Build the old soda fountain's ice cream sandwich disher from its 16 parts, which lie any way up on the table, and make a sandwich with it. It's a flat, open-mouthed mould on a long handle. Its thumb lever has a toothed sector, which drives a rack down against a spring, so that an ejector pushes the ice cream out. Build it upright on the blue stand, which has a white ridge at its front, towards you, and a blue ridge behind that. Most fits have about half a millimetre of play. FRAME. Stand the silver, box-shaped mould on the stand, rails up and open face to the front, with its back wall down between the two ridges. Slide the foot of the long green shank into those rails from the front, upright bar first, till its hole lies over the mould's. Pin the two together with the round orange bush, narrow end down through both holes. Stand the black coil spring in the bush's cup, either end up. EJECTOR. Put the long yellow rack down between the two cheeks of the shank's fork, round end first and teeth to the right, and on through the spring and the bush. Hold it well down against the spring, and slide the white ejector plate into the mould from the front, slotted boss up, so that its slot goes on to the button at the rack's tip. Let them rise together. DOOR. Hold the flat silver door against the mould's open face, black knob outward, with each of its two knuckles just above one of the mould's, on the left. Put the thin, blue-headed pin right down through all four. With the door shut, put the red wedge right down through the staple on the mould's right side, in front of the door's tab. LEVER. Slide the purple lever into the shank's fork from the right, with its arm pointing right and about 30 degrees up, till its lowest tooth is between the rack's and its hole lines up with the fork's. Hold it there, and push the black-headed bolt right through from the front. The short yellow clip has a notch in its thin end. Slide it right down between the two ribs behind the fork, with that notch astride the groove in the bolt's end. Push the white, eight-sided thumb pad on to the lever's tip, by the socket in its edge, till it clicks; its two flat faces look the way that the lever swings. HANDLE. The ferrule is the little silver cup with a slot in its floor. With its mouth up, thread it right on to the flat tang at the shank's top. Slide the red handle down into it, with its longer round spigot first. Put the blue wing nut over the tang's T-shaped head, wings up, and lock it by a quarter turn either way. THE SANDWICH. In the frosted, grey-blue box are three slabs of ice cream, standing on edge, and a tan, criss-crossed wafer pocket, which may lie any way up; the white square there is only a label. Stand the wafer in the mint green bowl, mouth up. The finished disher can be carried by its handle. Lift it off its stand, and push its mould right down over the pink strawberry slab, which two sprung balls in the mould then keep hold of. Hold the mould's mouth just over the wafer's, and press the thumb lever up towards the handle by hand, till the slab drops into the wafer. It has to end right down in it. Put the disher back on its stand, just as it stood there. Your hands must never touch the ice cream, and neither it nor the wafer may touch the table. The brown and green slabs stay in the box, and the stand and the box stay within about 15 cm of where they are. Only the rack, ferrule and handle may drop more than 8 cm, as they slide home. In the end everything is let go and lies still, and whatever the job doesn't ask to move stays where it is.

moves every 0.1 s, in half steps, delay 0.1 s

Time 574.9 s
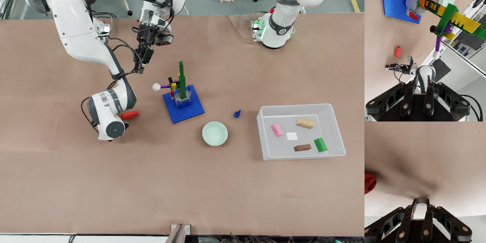C569 R382754359450570550430500429030e394625412 L448686373477543413563438453028e568605452

L569406466534484509500
R497494498 L567410470532486512500
R497488498 L566416471531488514500
R498462496 L565420473530490516500
R496436495498500503490 L564422475531490518500
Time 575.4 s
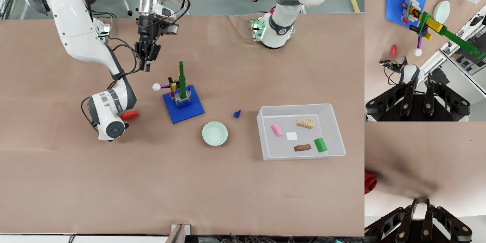C569 R382754359450571550430500429030e394624413 L458669364483559421572452449028e578598451

R496386491495498513490 L567416472529492522500
R495342492492500525490 L571410470530492524500
R500304500484500539490 L573410471526494527500
R506286506476500549490 L575410472525496529500
R517288531468498555490 L569424481520496528500
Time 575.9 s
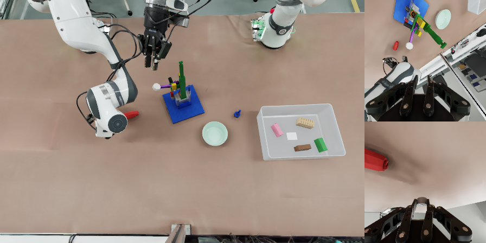C569 R383730356438566543434486427030e394617420 L467653355478569432580473446028e588593452

R525296552460496560490 L566436486517496526500
R532324579452494562490 L557454494513498521500
R535348602447492562490 L548468501509498517500
R533384614447490555490 L538480506506500513500
R529410617448490548490 L533486508506500510500
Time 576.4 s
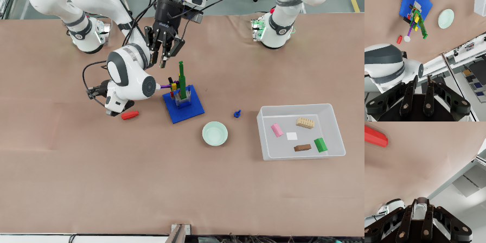C569 R394700368415548521452444433030e397606437 L474642351470571436583486446028e595590453

R524434609451492541490 L529492510505500508500
R520448600454492535490 L529492510505500508500
R520460596457492530490 L526496511504500505500
R522466592456490527490 L525496512
R534470604450486526490 L525498512
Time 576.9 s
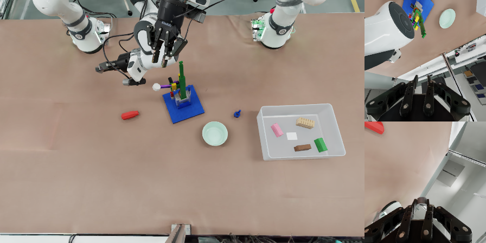C569 R403694387405532502471419449030e399602450 L475641350469571437583489446028e596590454

R544474614444484528490 L524498514
R560482631434478529490 L524498514
R571488639427474529490 L524498514
R585502643421470528490 L524498514
R597512643416466525490 L525498512
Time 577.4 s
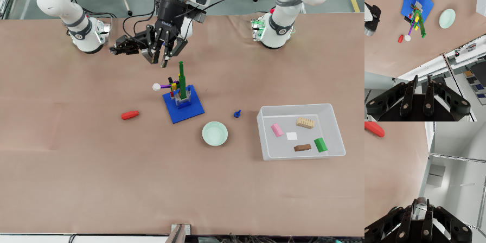C569 R416694413404516477488402482030e406606464 L475641350468571437583489446028e597589454

R613518636409462521490 L523498511
R627520628403460515490 L518500508
R644516606395452508490 L510502506
R657512588390446502490 L506506506
R662496549387440494490 L502506504
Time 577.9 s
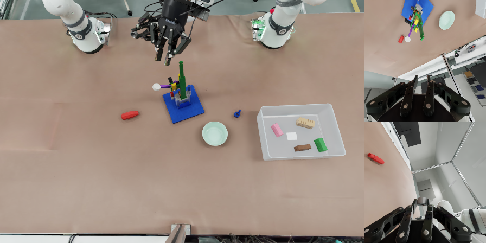C569 R438699437417488446490407536030e420623483 L477641351468571438583490446028e599589456

R663484519389436488490 L502504504
R650458470396434480490
R637436437402436473490
R613414402415440471490
R596400380426442468490
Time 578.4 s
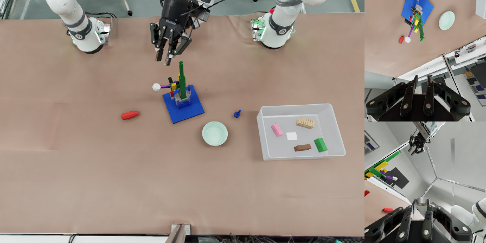C569 R467694432444455430455445571030e427644496 L477641352468571438583490446028e599589456

R575398368440448472490
R560396366450452475490
R543404372458460480490
R531408377465464481490
R521414385470468484490
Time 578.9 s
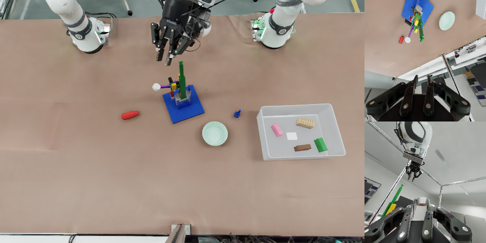C569 R481678408458440431428476565030e429646492 L478641352468571438583491446028e599588456

R516416391476470486490
R510420399479474488490
R508422407482476487490
R505428417484480488490
R502432422486482489490
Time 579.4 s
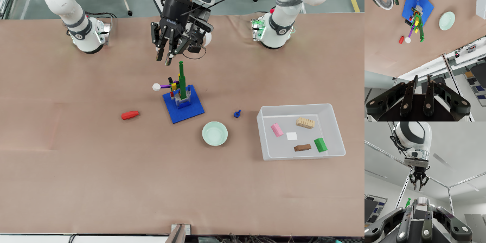C569 R487666389466434433417488554030e430644486 L478641352467571438583491445028e599588456

R501438427487482490490
R500440428489484491490
R498440432489484491490
R497440433489484491490
R496444435490486489490
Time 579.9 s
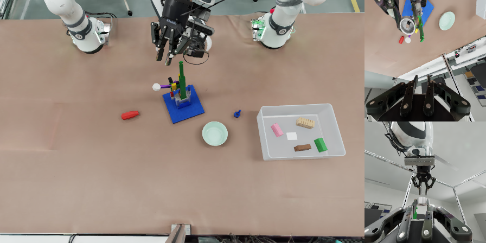C569 R489658377470431434412494546030e430642481 L478641352468571438583491445028e599588456

R497448438490486489490
R495460449492490490490
R498472460492492493490
R499482474494494494490
R500490484494494494490
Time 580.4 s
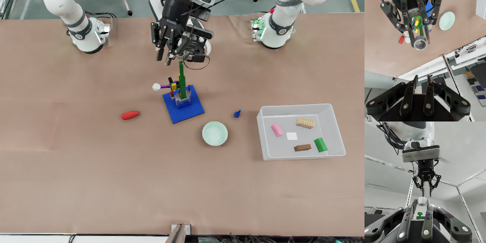C569 R489655368472430434409498542030e430642477 L478641352468571438583491445028e599588456

R501490491494496494490
R499490495493496496490
R499490495493498496490
R499488495493498496490
R499488495493498496490
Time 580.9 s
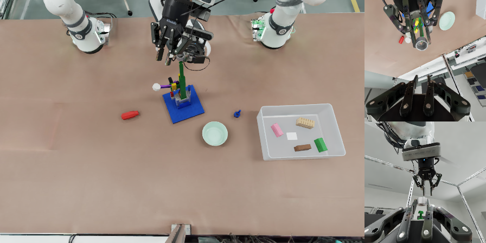C569 R489656368472430434409498541030e431642477 L478641352468571438583491445028e599588456

R499486495494498494490
R499486495494498494490
R499486495494498494490
R497486494494498494490
R497486494494498494490
R497488494495500497490
R496488495
R498488496
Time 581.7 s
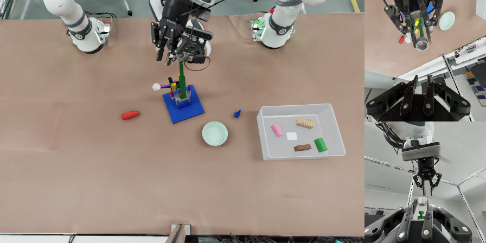C569 R489655367472430434409499540030e431642477 L478641352468571438583491445028e599588456

R498488496
R498488496
R498488496
R498488496
R498488496
R498490499
R499492502
R500496504
R499498506
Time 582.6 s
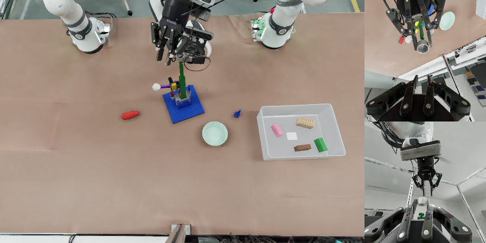C569 R489654366471430435409500541030e431642476 L478641352468571438583491445028e599588456

R500500504
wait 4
R499500502
R499502502
R500506500503504499490
R500508500
R500512500503506499490
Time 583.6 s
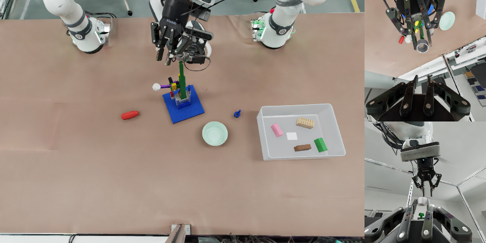C569 R489654367471429436408501540030e431643476 L478641352468571438583491445028e599588456

R499514497503510499490
R496518495505512499490
R494520494507514500490
R491520495508514498490
R490520497508514498490
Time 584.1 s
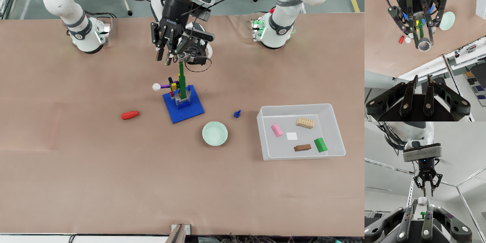C569 R491655367471428437409500541030e432645475 L478641352468571438583491445028e599588456

R489520498509512496490
R488518500509512496490
R487516499509512496490
R487516499509510496490
R485516498509510496490
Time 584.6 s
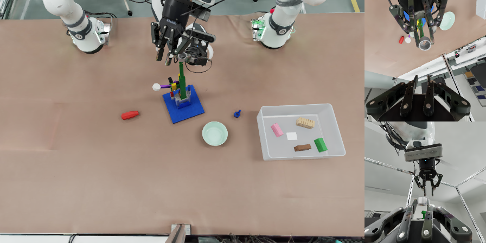C569 R491655367470428437409500543030e432646475 L478641352468571438583491445028e599588456

R486516496509510496490
R486516496509510496490
R486516496509510496490
R485516498509510496490
R485516498509510496490
R489512498506508497490
R491510499505506499490
R491510499505506499490
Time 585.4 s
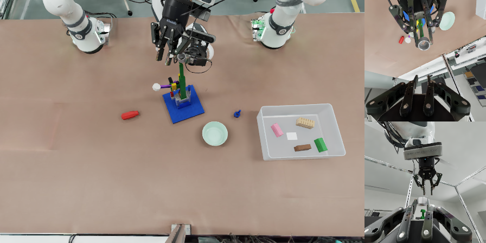C569 R490656366469429437410500544030e432647474 L478641352468571438583491446028e599588456

R491510499505506499490
R491510499505506499490
R491508499505506499490
R491508499505506499490
R494506499505506499490
R494506499504504498490
R494506499504504498490
R494506499504504498490
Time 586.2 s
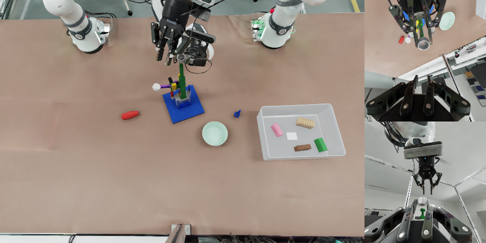C569 R490657366468430437411500545030e432647474 L478641352468571438583491446028e599588456

R496506500
R496504500
R496504500
R495504501
R493506500
R494506499
R494506499
R496508500
R496510500
R496512500503504499490
R496512500503504499490
R496512500503504499490
R496510500504504498490
R496508500504504498490
R495506501504504498490
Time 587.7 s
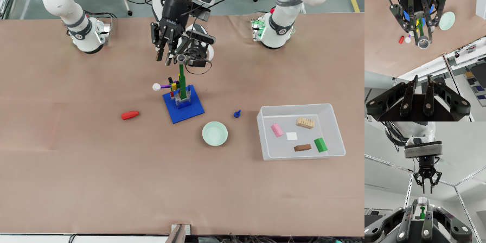C569 R490658366468430437411500545030e432647474 L478641352468571438583491446028e599588456

R493504500
R494504499
R494504499
R494504499
R496504500
R496504500
R496504500
R496504500
